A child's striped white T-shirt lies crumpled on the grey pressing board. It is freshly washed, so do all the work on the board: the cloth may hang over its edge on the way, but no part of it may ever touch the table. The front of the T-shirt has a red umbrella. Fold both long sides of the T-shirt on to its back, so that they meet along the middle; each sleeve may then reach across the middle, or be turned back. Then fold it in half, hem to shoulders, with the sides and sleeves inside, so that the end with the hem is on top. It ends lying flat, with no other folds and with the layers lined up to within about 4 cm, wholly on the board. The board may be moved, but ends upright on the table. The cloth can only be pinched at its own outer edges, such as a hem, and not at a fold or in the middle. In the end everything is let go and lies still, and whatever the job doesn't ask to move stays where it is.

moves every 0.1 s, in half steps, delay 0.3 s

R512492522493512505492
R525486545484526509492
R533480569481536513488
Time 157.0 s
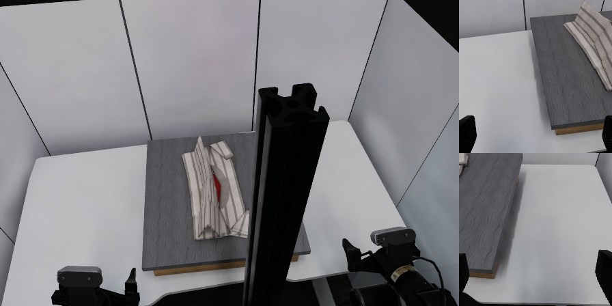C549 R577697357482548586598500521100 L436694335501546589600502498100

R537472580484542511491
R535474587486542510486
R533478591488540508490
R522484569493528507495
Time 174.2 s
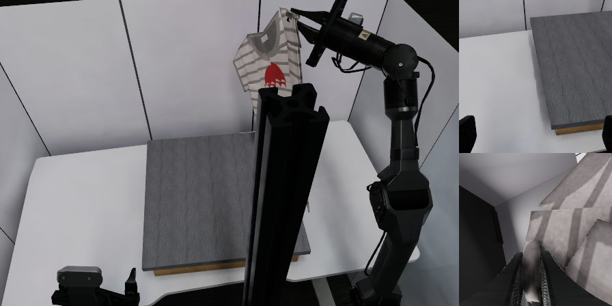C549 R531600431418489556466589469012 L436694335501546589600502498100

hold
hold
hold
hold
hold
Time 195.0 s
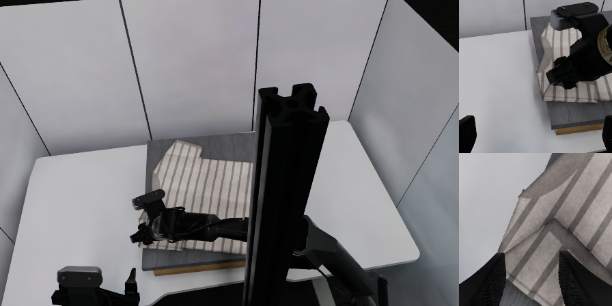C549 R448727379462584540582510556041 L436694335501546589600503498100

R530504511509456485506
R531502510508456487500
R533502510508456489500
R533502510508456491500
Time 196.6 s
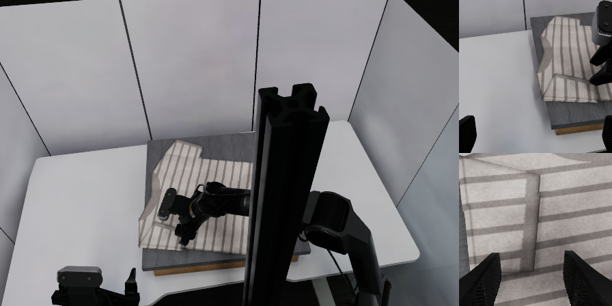C549 R467728382457588520520487597048 L436694335501546589600503498100

hold
R497498504
R497498504
hold
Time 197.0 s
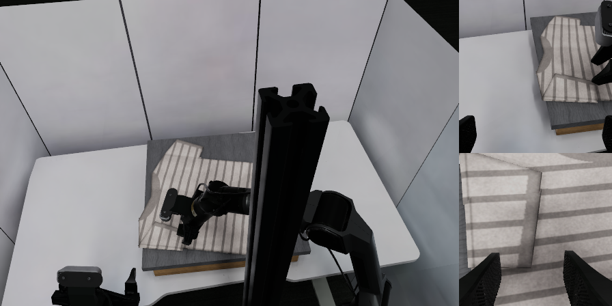C549 R467728382456588520519487597048 L436694335501546589600503498100

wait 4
R485512503502508502485
R475524506502514502485
R471532505502518502492
R478530500502512500500
R482528497502508500493
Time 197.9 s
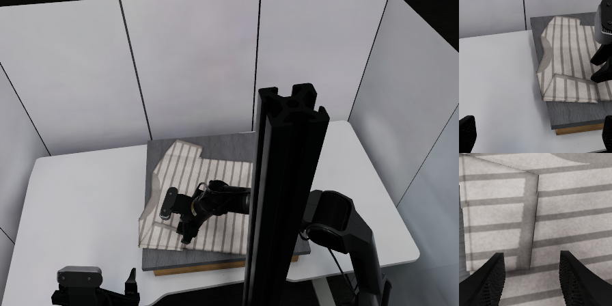C549 R465729384455587522523488596035 L436694335501546589600503498100

R484524499502506500493
R486524500
R488522498
R491522496
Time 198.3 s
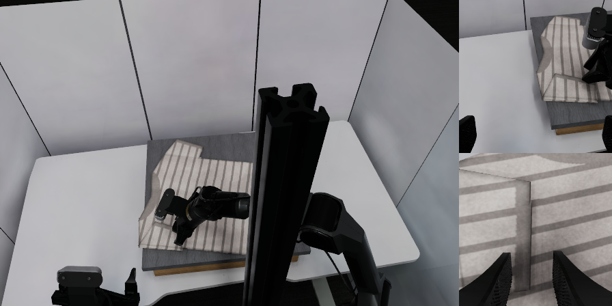C549 R463733385456586525530488594028 L436694335501546589600503498100

R491522494
R493524495
R493522495
R495518493501500496472
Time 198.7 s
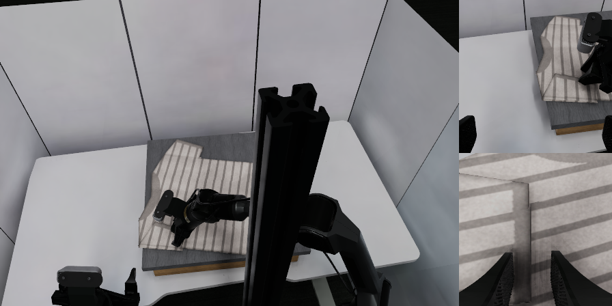C549 R462735385456586526532488594028 L436694335501546589600503498100

R497518493501500496472
R501518494501498496487
R501516496501498494488
R501516494501498494489
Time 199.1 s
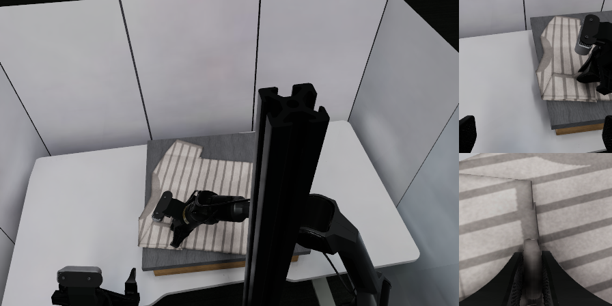C549 R461736385455586526532488594012 L436694335501546589600503498100

R503516494501498496489
R503514494
R503514494
R503514494
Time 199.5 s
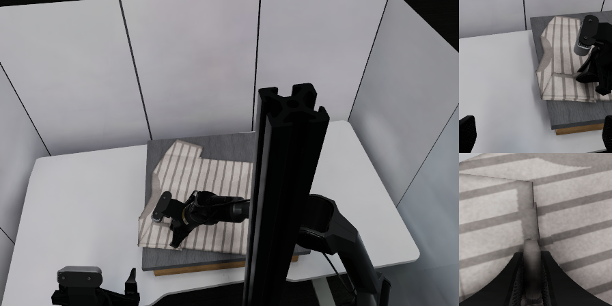C549 R460736385456585527532487594012 L436694335501546589600503498100

R503514494
R503512494
R503512496
R503512496
R503512496
R505510497
R505510497
R505510497
R505510497
R505510497
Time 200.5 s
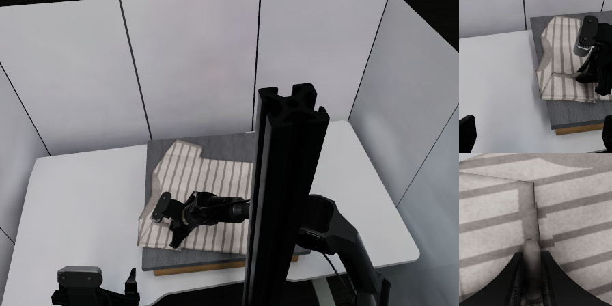C549 R460736385455585527532487594012 L436694335501546589600503498100

R505510497
R505510497
R505510497
R504466478501492506490
R501422460505486517490
R500382453508480522490
R493340460510480526490
R486356485510486526490
R491350503510490522490
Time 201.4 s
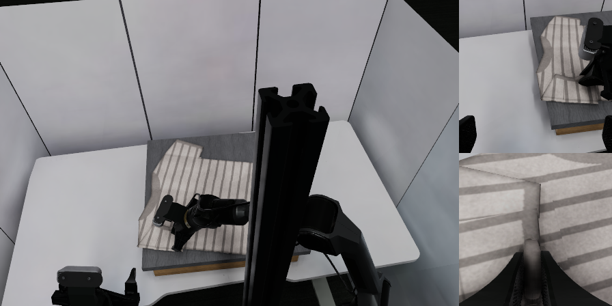C549 R462734379453585524526487596012 L436694335501546589600503498100

R496340511509490520490
R500320533509492518490
R503352531507494516490
R510356546508496514490
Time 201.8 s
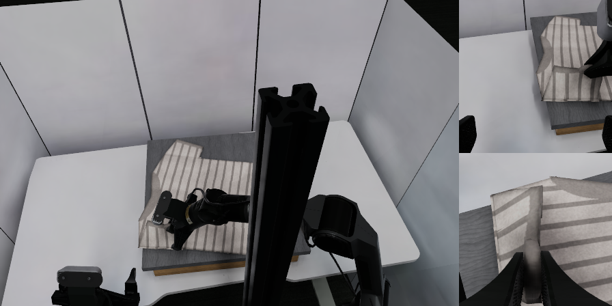C549 R460717376444580522519486597012 L436694335501546589600503498100

R515378562508500512490
R517388578506502509490
R518408582506502509490
R520442585505504505490
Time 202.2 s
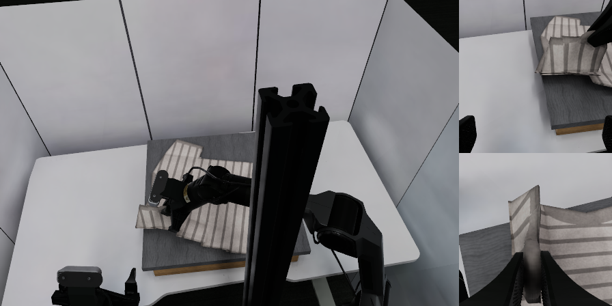C549 R459700381440577522516485598012 L436694335501546589600503498100

R519464587503506505490
R519476587503506505490
R518492582503508505490
R517500576505508505490
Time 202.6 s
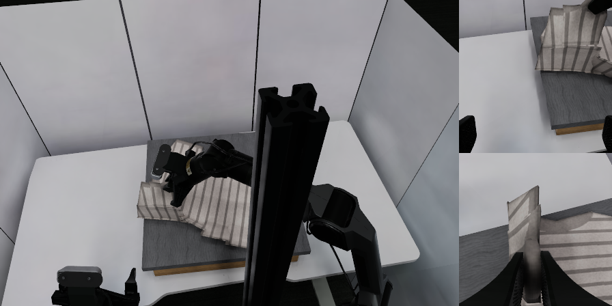C549 R460696392441577523518484597012 L436694335501546589600503498100

R515506574505508505490
R510486557506506509490
R508490556506506509490
R506496558508506510490
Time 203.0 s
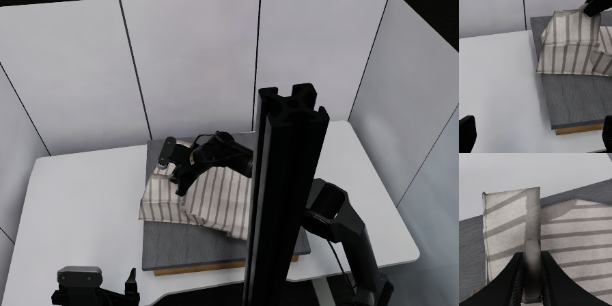C549 R462705405446581524521486597012 L436694335501546589600503498100

R509510565507508507490
R509500554507506507490
R509504550505506505490
R507510552505506505490
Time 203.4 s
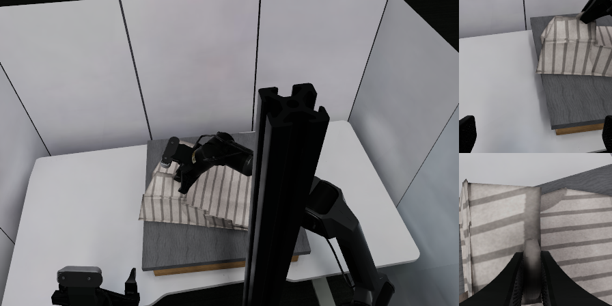C549 R463713412447581525524486596012 L436694335501546589600503498100

R505516554505506505490
R503500549507506507490
R503490543509506508490
R501480539509506508490
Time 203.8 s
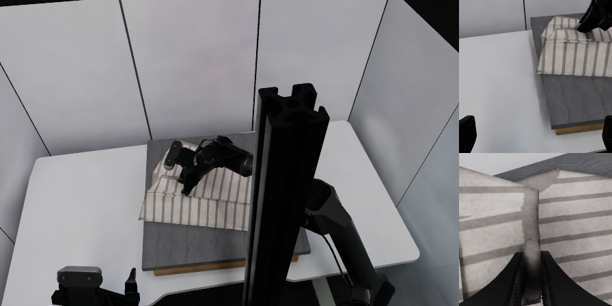C549 R464724417451584525526487596012 L436694335501546589600503498100

R500480536509506508490
R502480535507506505490
R502472535509504506490
R502464535509504508490
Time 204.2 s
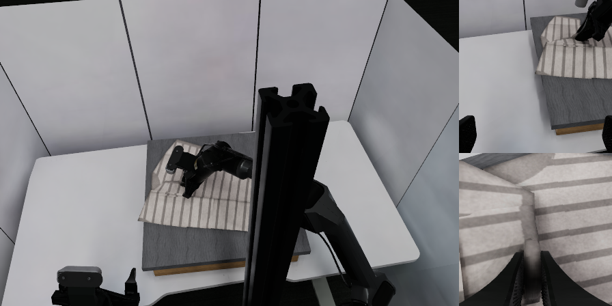C549 R465732420453585524527488595012 L436694335501546589600503498100

R502460535509504508490
R502460535509504508490
R502464533509506508490
R504470533509506506490
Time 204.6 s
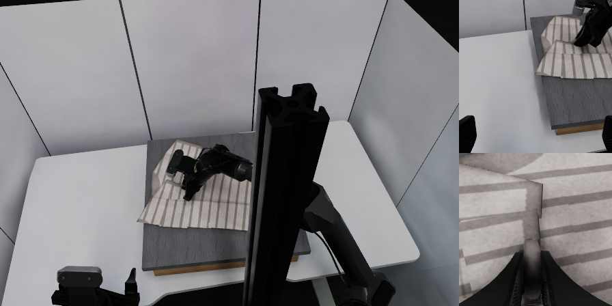C549 R465736421455586524528488595012 L436694335501546589600503498100

R506470534509506506490
R507468532509504506490
R505468531509504506490
R507468530507504505490
